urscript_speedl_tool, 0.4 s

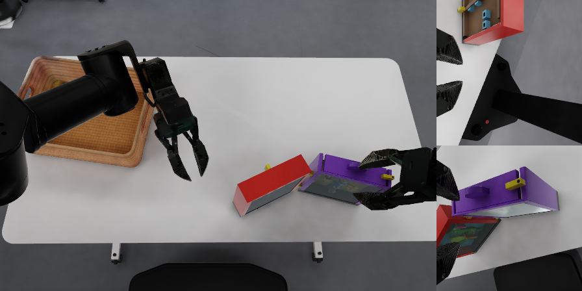R 309 646 191, -44 88 17, -35 1 -94, 59. L -42 711 224, 30 70 -65, -91 0 -42, 24. Camera 872, 2 92 39, 100 -2 0

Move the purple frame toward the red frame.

speedl(in_tool([-0.063, 0.108, 0.007, 0.12, -0.33, 0.18]), a=5) # right
rq_move(93) # right
speedl(in_tool([0.000, -0.001, 0.000, 0.00, 0.00, 0.00]), a=5) # left
rq_move(188) # left
